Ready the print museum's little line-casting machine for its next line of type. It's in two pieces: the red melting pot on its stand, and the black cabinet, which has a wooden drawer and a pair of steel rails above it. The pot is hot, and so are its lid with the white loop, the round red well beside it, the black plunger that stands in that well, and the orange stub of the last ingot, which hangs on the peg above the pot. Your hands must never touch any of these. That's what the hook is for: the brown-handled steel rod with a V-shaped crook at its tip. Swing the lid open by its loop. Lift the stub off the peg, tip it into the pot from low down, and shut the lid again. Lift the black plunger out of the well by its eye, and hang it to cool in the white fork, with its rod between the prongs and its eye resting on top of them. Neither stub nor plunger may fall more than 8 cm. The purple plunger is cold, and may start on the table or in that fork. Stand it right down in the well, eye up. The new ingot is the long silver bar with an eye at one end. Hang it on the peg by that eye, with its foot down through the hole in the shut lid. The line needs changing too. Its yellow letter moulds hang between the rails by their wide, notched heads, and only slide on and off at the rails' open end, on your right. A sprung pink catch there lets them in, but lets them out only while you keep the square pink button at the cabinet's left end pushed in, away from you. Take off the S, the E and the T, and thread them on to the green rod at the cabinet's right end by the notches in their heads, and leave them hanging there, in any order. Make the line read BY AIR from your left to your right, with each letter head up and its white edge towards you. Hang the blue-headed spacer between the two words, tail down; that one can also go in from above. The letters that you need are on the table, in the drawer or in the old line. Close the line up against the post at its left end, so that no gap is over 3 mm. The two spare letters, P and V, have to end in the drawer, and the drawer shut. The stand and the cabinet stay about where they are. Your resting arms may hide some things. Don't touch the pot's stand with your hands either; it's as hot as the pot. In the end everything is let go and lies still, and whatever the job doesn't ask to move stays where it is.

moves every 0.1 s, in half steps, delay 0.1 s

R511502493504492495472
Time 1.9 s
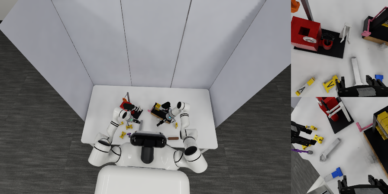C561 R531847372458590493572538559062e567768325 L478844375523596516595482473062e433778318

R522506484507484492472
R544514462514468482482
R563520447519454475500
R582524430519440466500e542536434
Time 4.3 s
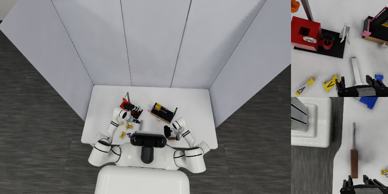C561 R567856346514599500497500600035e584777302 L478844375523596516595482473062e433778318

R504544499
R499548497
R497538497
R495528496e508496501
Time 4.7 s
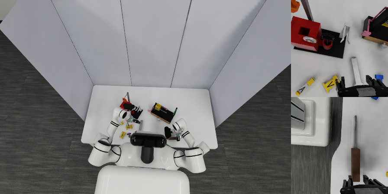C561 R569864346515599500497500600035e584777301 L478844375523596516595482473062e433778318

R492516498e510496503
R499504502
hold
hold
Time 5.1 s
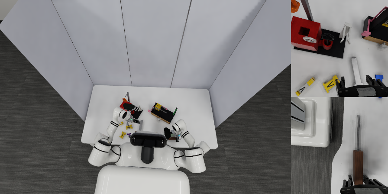C561 R569867346514599500497501600035e584777302 L478844375523596516595482473062e433778318

R499500502502500501475
R499500502502500501475
R500500500499500502484
R500500500499500502490
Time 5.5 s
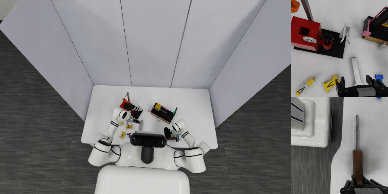C561 R568867346514599501497500600020e584777301 L478844375523596516595482473062e433778318

R500500500500500500490
R498500499500500500490
hold
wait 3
R498486499 L503496497503492490472
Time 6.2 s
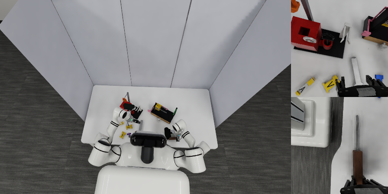C561 R569867346514599500497500600020e585777301 L478844375523596516595482473062e432778317

R497472501 L506492494504484482472
R489466503504510508490 L511482485506466462482e461518420
R481466507506520513490 L516474482508454444500e455520380
R456466505503538528490 L509474473503450432500
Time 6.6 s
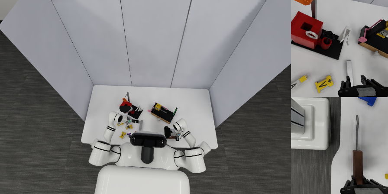C561 R566862347510600502502498600020e586777301 L481841374539589525592463488035e429781307

R434464508504554541490e506504475 L509470473499446426500
R413460508501564551490 L514466475492448420500e493490378
R405458509494570557490 L516466476489454417500e490484406
R396456509487572561490 L506472475485462417500
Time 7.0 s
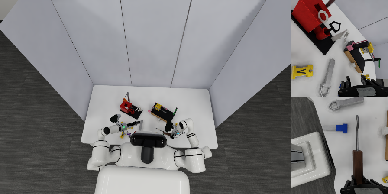C561 R552853349481598505542504591020e585778296 L484834368568559542559421515034e427782282

R388454508480568563490 L508470475481468416500
R390454509471564564490e482508484 L512468483482478425500
R390454509466562565490e486508485 L511472485485486436500e499504523
R399452514461558563490 L509480492490492459500e486502523
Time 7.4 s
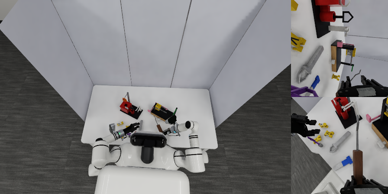C561 R531844352443582509570542557020e580781292 L486828364582523552507405532034e429782276

R400454512456554566490 L504490495493498477500
R391450511449546568490 L501494498499500489500
R389448511444540568490e475504513
R398450511448530563490e486500525
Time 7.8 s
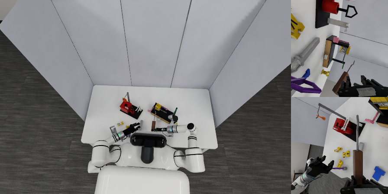C561 R511834354416552513554584510020e574783292 L487826363584512553492407535034e427782280

R415456515451524556490 Le484496499
R432464514458516545490 Le479494500
R439468508467510538490
R459478504477504524490
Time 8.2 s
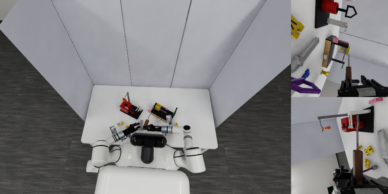C561 R496826357404524515519595474020e570782297 L487826363584512553491407535034e426781280

R470486501486502517490e501494521
R485492501493500508490e509496511
R503500505
R506502506
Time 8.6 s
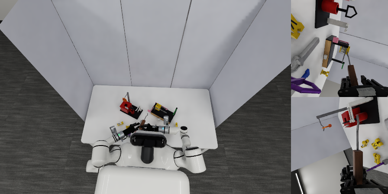C561 R490824356402515515509593465020e569781301 L487826363584512553491407535034e425781280

R503502503
R503502503
hold
hold
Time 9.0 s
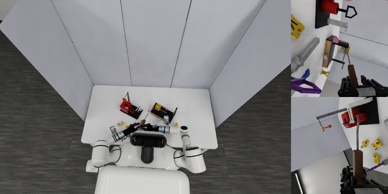C561 R490824357402515515509593464020e569781301 L487826363584512553491407535034e425781280

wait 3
L514504509499500497500
L528506517
L539504523499498496500
L539504521
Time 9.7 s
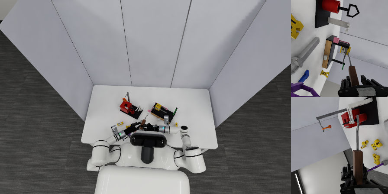C561 R491824357402515515509593465020e569781302 L490827365584511553490407535034e426782282

L531504516e502502520
L523502514e493500517
L510502507
L503500503
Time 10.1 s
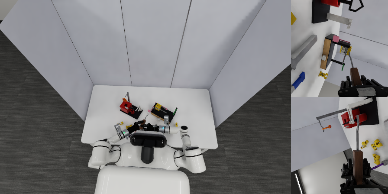C561 R491824357402515515509593465020e569781302 L495828368584511554489407535034e427783285

hold
hold
L500498500500500500474
L500498500500500500474
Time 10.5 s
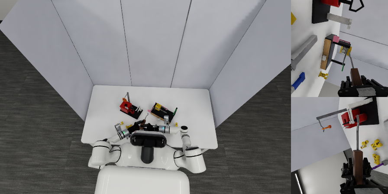C561 R491824357402515515509593465020e569781302 L496828368584511554489407535030e427783285

L500500500500500500484
L500500500500500500490
L500500500500500500490
L500500500500500500490
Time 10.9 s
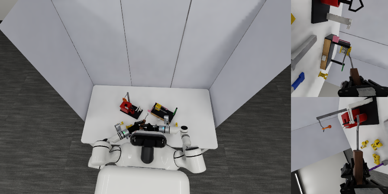C561 R491824357402515515509593465020e569781302 L496828368584511554489407535020e427783285

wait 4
R500498500500500500527
R500498500500500500527
R501500498500500500521
R501502498500500500505
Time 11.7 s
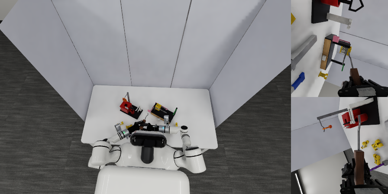C561 R491824357402515515509593465044e569781302 L496828368584511554489407535020e427783285

hold
hold
hold
R516498497 L488498492
R532496493 L473496485501500503490
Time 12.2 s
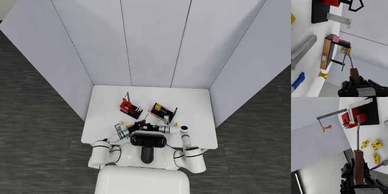C561 R491824357402515515509593465046e570781301 L496828368584511554489407535020e427782284

R559492492500502494500 L450492473517500524490
R577490489501502490500 L438490465532500544490
R603492481502504473500 L418496467544500565490
R619496475500506460500e585484418 L406500472551502577490e464452411
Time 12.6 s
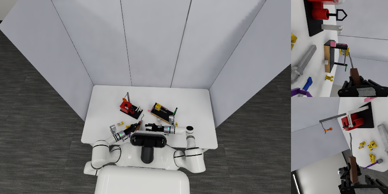C561 R503821355403520515514592464046e576781296 L485826363580519556510402519020e423779274

R626494475503508457500e588474421 L399510493550506586490e463456438
R627496478501508456500 L402524510548510587490
R604498479502506463500 L401534540547516589490
R584498481503504470500 L402542557543520589490
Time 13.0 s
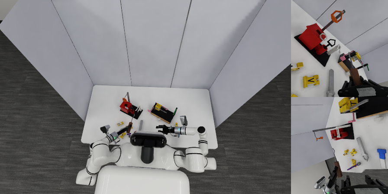C561 R526819351413546520537585463046e591777282 L466829363565542563565426483020e416772264

R555500486500502481500 L410542572538522584490
R534500492500500487500 L421544575532522576490
R514500496500500494500 L436540568525518560490e491516548
R507500498 L452534556516516547490e497514543
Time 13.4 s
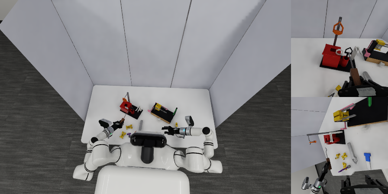C561 R535819348420556521547580463046e596773278 L449839376546558567588478458020e412772270

L473522539509510530490
L483512528507506519490
L492504512504502508490
L499500504
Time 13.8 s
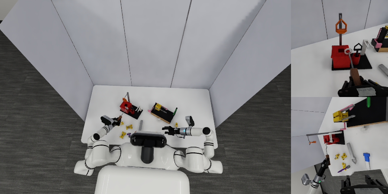C561 R536819348420557521547580463046e596773278 L443843383538562568588499452020e411774276

hold
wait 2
L507500511
L512500521
L516496528
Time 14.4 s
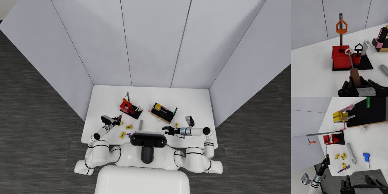C561 R536819348421557521547580463046e596773278 L443843385538562569588499452020e411775277

L516494528
L503478522
L489464515
L471452518
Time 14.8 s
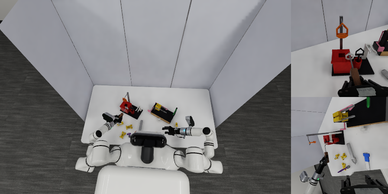C561 R536819348421557521547580463046e596773278 L445840389538562568588499452020e411775281

L464452522
L455458528
L451464528
L444478530
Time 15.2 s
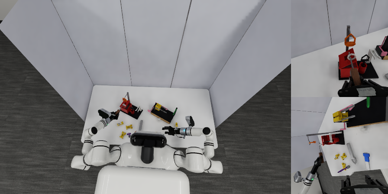C561 R536819348421557521547580463046e596773278 L438832393538562569588499452020e405772284

L441488532
L447500529
L453506529
L466508521
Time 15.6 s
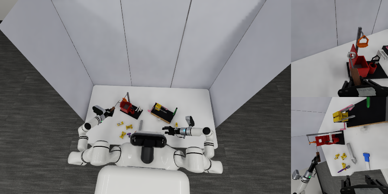C561 R536819348421557521547580463046e596773278 L427831399538562569587500451020e401769290

L476506515
L484502491
L484496472
L480496458
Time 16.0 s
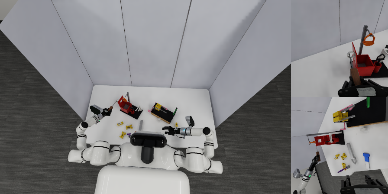C561 R536819348421557521547580463046e596773278 L423832399538562569588500452020e401769291

L477494455
L493480458501498498490
L510464463501494496490
L540454475
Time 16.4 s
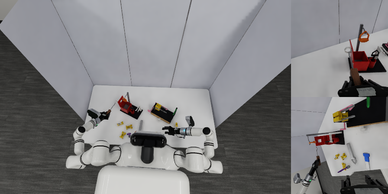C561 R536819348421557521547580463046e596773278 L421829391538561569588498453020e400768283

L559454479
L576460493501506504490e511506487
L575472503502508507490e515516505
L559482506502506507490
